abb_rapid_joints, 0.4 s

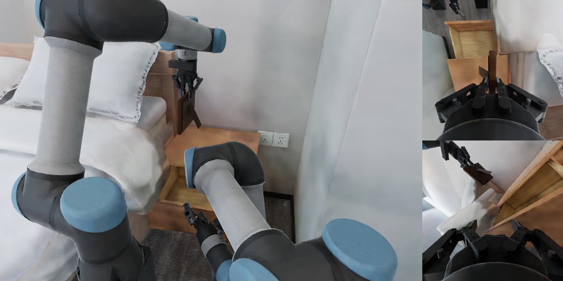R joints -149 5 108 -296 -83 52, 349 153 484, 78 62 4, 41 -46 -79, 85. L joints -191 -63 80 -107 -86 173, 687 271 797, 3 7 -100, 8 99 8, 18. Camera -355 -80 1202, 84 20 -50, 23 -97 0
T_ROB_R: MoveAbsJ [-149.0,5.1,108.4,-296.2,-82.7,52.2], vmax, fine, tool0;
T_ROB_R: g_MoveTo 84.9;
T_ROB_L: MoveAbsJ [-191.2,-63.4,79.6,-106.9,-85.6,173.4], vmax, fine, tool0;
T_ROB_L: g_MoveTo 18.3;

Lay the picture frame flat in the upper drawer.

T_ROB_R: MoveAbsJ [-159.1,-11.5,119.5,-291.1,-67.2,30.8], vmax, fine, tool0;
T_ROB_R: g_MoveTo 85.0;
T_ROB_L: MoveAbsJ [-195.3,-73.9,90.1,-107.6,-83.1,186.2], vmax, fine, tool0;
T_ROB_L: g_MoveTo 0.5;
